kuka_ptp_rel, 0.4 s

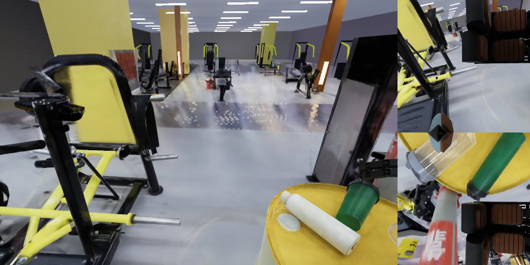R joints -31 12 67 -63 -47 -86 80, 477 -621 184, 32 -49 -81, -84 -54 0, 144, tips -79 -43 124, -125 -204 92, -100 -216 87, -14 -82 62, 5 -92 52. L joints -81 -74 -125 78 -78 -108 -1, 362 367 -179, 83 32 -46, 31 -95 -9, 147, tips -81 47 121, -118 210 87, -92 222 82, -12 82 61, 8 92 53. Torso joints 82. Base. Head 0 24. Camera 49 -2 544, 91 0 -41, 0 -100 0

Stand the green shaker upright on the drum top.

R: GRIP(144.7)
SET_base({forward 20.0, left -2.0, turn_left 1.64})
